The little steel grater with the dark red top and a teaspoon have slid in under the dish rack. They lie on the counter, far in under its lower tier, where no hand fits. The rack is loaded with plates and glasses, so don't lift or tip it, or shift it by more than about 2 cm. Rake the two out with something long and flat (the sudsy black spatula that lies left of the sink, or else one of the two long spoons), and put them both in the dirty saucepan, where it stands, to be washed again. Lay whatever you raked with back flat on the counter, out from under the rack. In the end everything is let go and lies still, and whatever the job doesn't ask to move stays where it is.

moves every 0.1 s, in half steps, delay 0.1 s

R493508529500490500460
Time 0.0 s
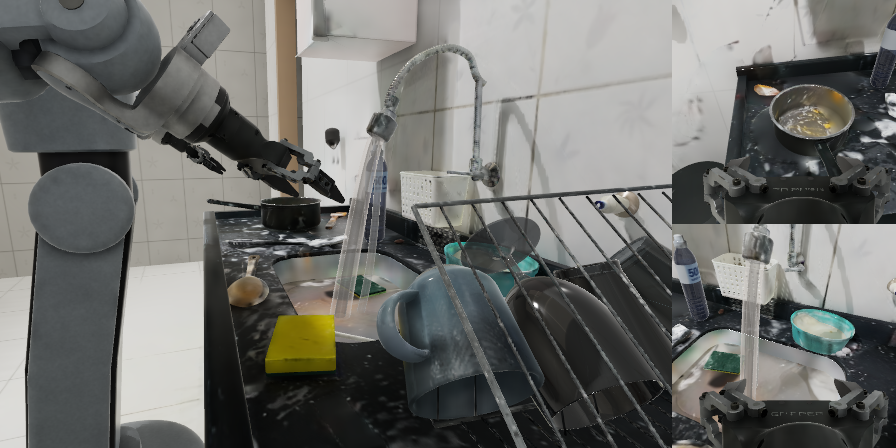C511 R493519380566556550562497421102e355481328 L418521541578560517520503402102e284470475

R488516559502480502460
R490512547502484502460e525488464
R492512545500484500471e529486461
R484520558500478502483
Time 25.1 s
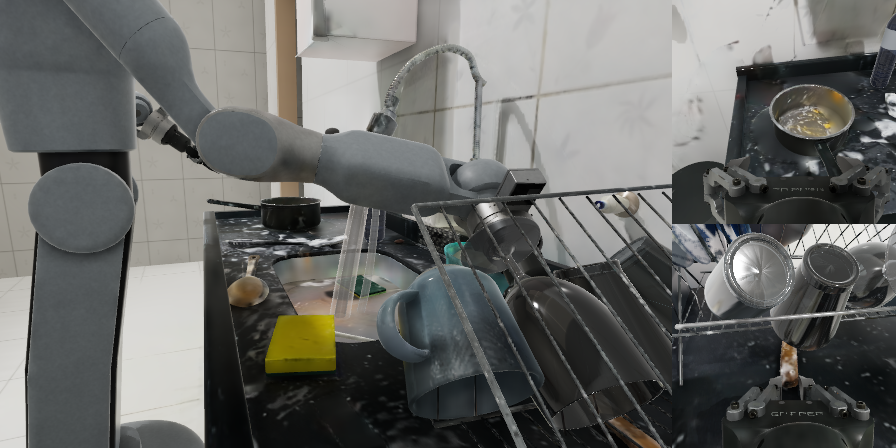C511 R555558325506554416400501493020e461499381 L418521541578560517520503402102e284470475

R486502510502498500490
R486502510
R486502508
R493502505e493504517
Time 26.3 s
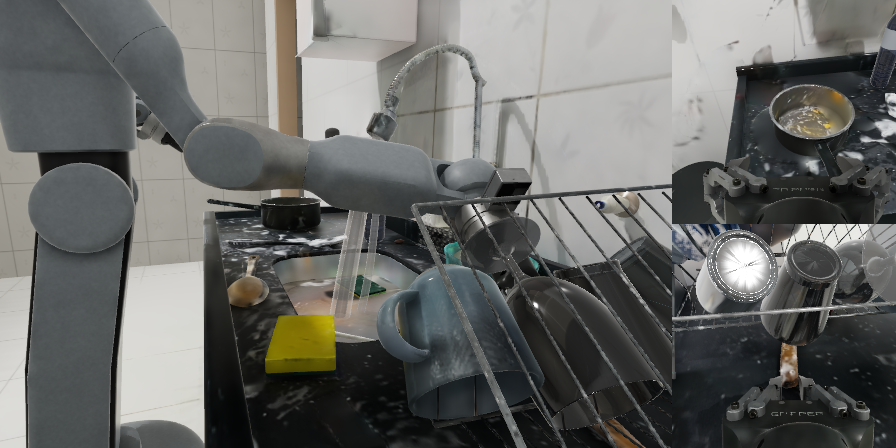C511 R552558326507554416400501492020e458501383 L418521541578560517520503402102e284470475

hold
hold
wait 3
R500490500496498501490
R502478500494496501490
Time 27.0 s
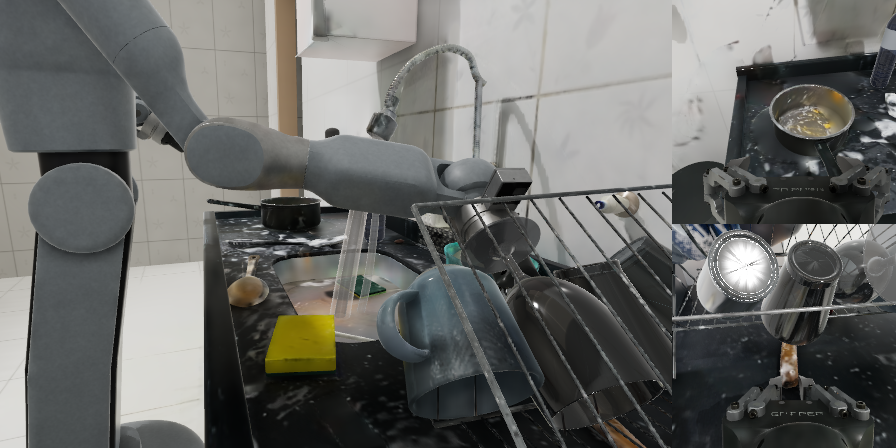C511 R552558326507554416400501492020e457502383 L418521541578560517520503402102e284470475

R484476501496494499490
R460482499498494500490
R441490498496494497490
R440490497495494495490e417542510
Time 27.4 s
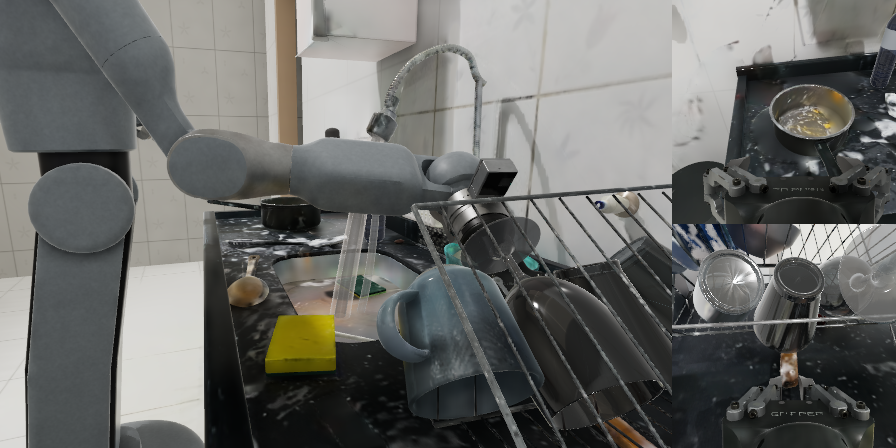C511 R547555327509552415401500489020e450506383 L418521541578560517520503402102e284470475

R437492499497492495490e413538511
R435500501501494496490
R434498494501494494490
R436498497501494494490
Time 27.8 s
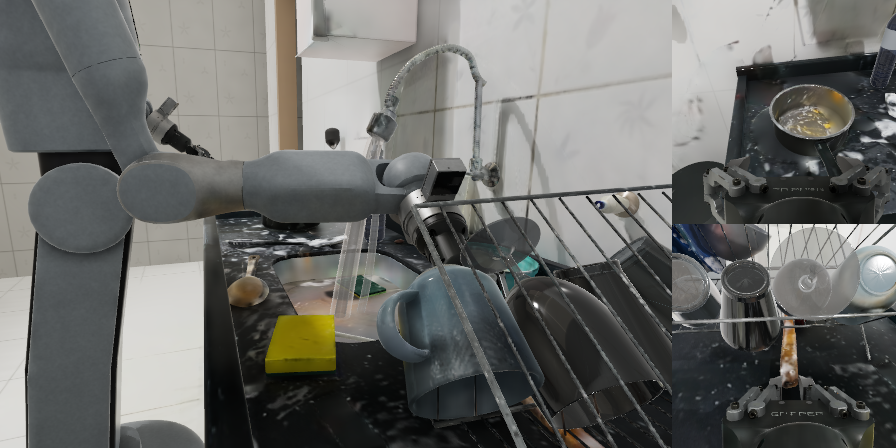C511 R535554327515551415401502484020e433513383 L418521541578560517520503402102e284470475

R434496496501494494490
R435496499501492494490
R435496499501492496490
R433498498501494496490
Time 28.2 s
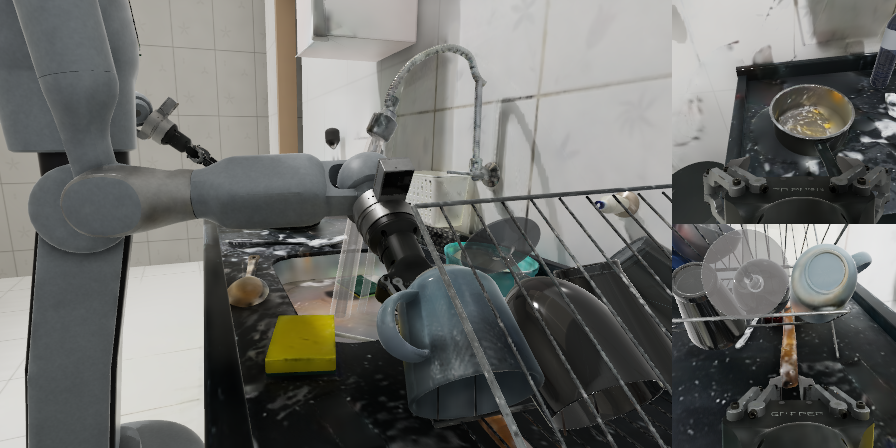C511 R522554326520551416402506480020e417517381 L418521541578560517520503402102e284470475

R441502500500494498490
R445508500502494500490e435500464
R471518501504496501490e464500463
R491522496504498501490
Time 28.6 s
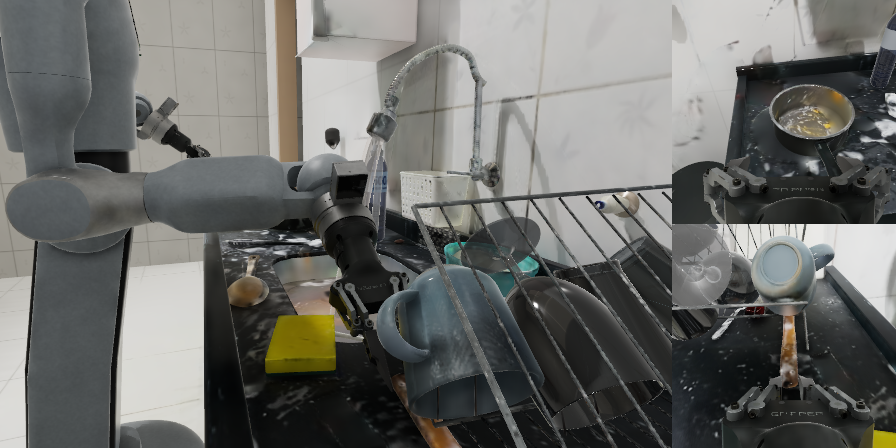C511 R510556326523553418403506477020e404518377 L418521541578560517520503402102e284470475

R515514486502492502490
R527506474499488504490
R527500464497486506490e508498446
R526500468497482508490e505496440
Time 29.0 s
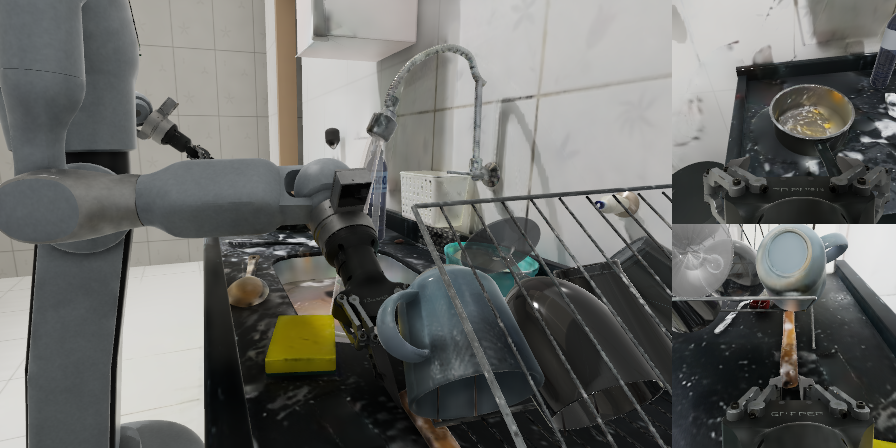C511 R515559323527555421405505471020e403518371 L418521541578560517520503402102e284470475

R523498472495478507490
R523500476497478506490
R518498477498474502490
R516498478498472500490
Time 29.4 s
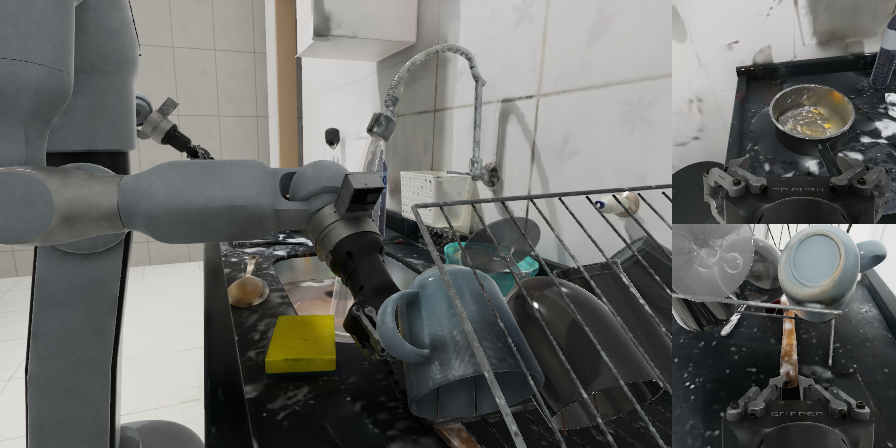C511 R519559319536555425410501457020e402516362 L418521541578560517520503402102e284470475

R506498479498472502490e459476420
R507498483498470502490e461470412
R504496489498466502490
R501496494498466500490
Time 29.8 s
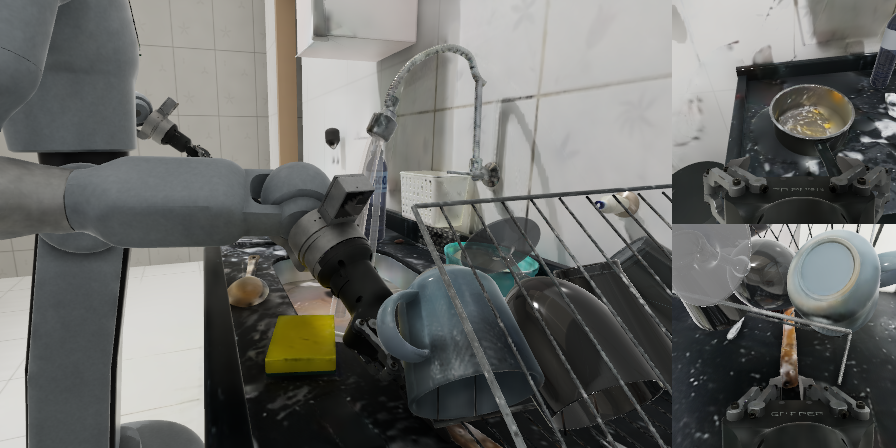C511 R522559316551555434420501439020e395512348 L418521541578560517520503402102e284470475

R499496496498466500490
R497498495498466502490
R496498499498468502490
R494498501498470500490
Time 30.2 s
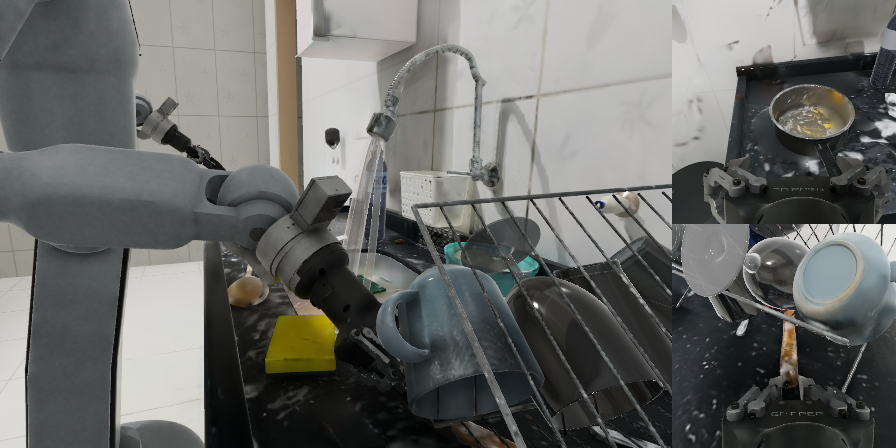C511 R523559317565555448437501422020e386504335 L418521541578560517520503402102e284470475

R493498507500470500490
R493498507500472502490
R494498511498472502490
R496498513498472500490
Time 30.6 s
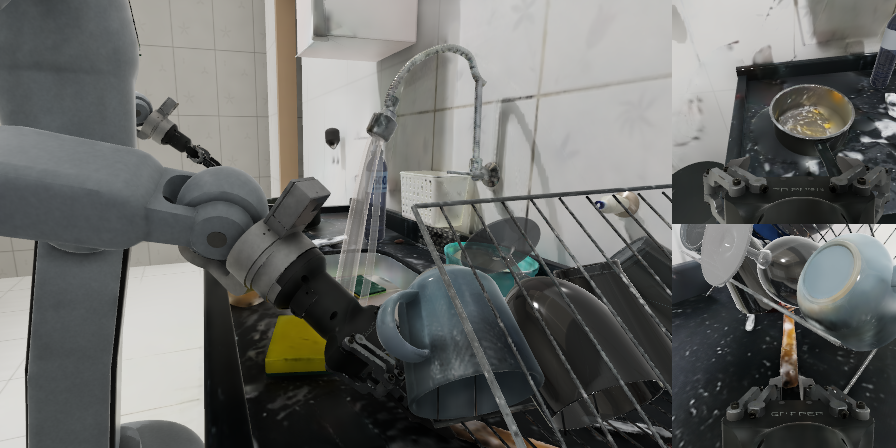C511 R522559319575555463455501411020e380496325 L418521541578560517520503402102e284470475

R493498515498474500490
R493498515498476500490
R495498519500478500490
R494498521500480500490
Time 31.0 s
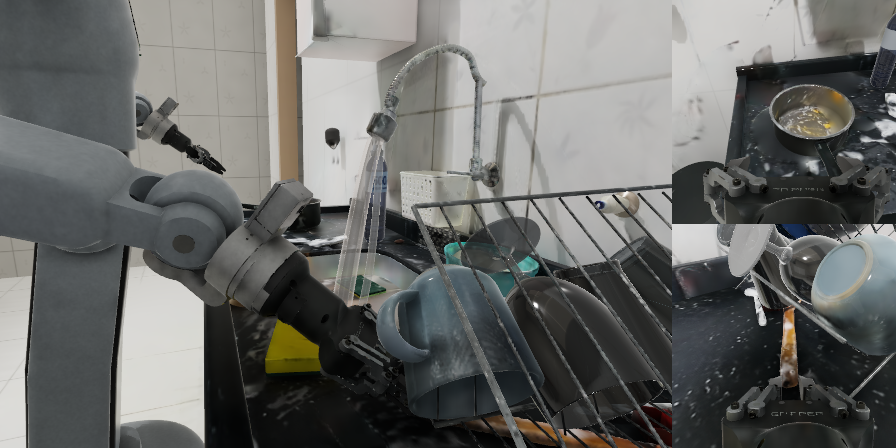C511 R522559322580555476471501404020e377488318 L418521541578560517520503402102e284470475

R496498524498480500490
R495498528498482500490
R496500534500484502490
R495500540500484502490
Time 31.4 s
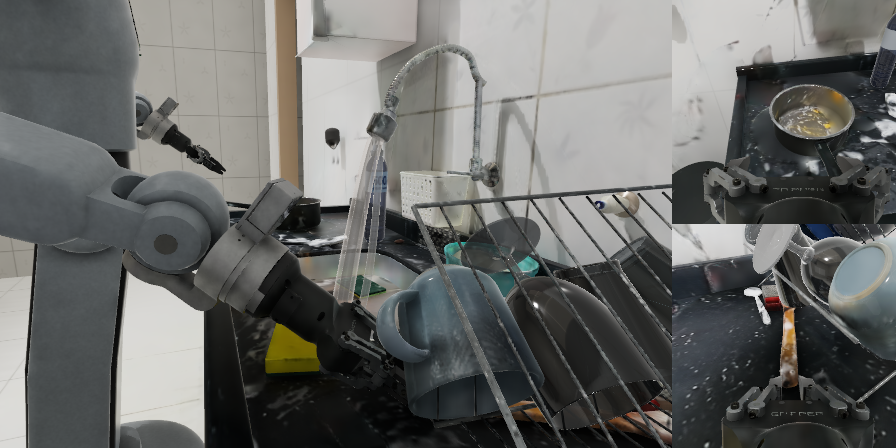C511 R521559328583555487484500401020e377484314 L418521541578560517520503402102e284470475

R496500546500486500490
R494500548500490500490
R494500558
R495498564
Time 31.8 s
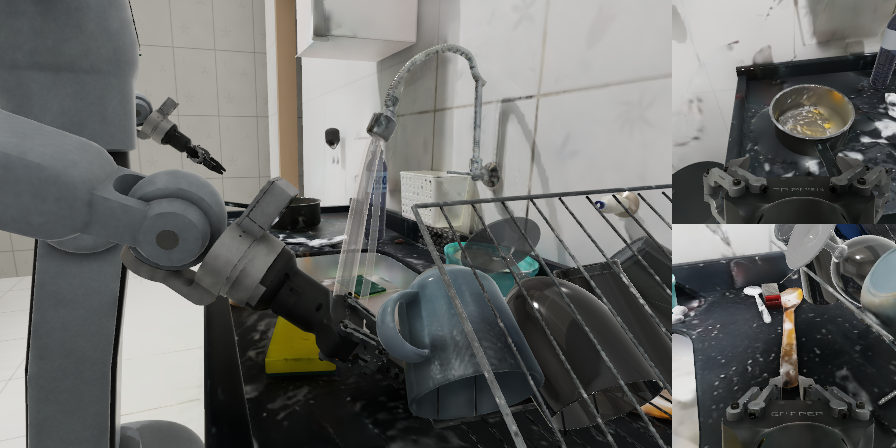C511 R520559335583555492490500400020e377483313 L418521541578560517520503402102e284470475

R496498566502502500490
R496498558502506500490e495538538
R497498550502506498490e493536537
R498498532
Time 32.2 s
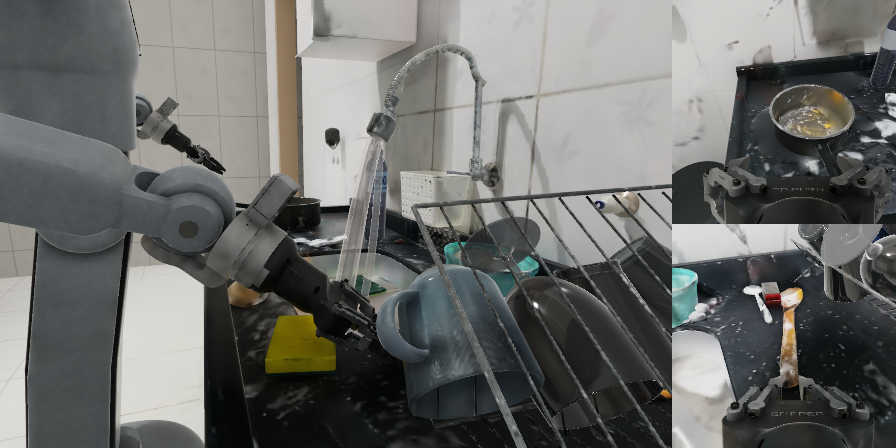C511 R519559346583555489487500401020e377489318 L418521541578560517520503402102e284470475

R499498526500502500490
R498498524500504500490
R499498530502504498490
R498500524502504500490
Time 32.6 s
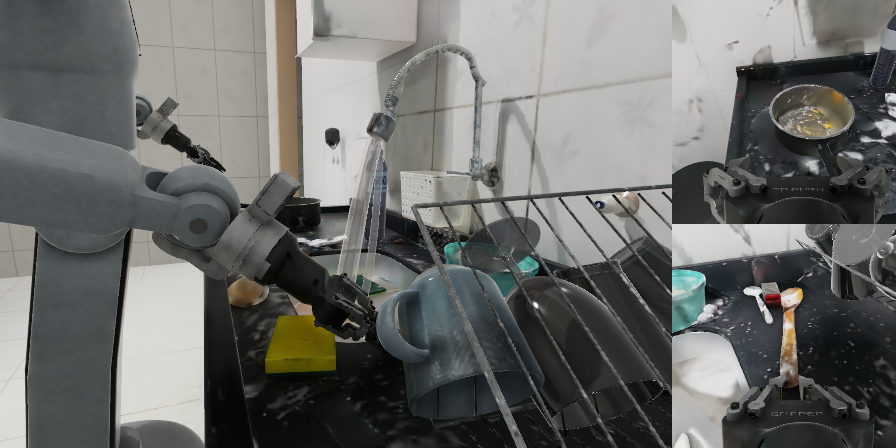C511 R519559349582555487484500401020e377492322 L418521541578560517520503402102e284470475

R498498520500504500490
R498498520
R498500522502502500490
R498498520502504500490
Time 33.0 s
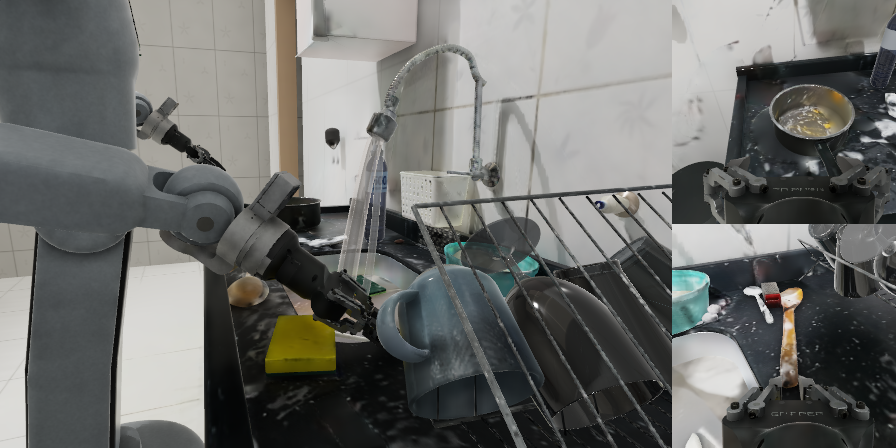C511 R518559352582555484481499402020e377494325 L418521541578560517520503402102e284470475

R500498514
R500498510
R501498504
R501498504
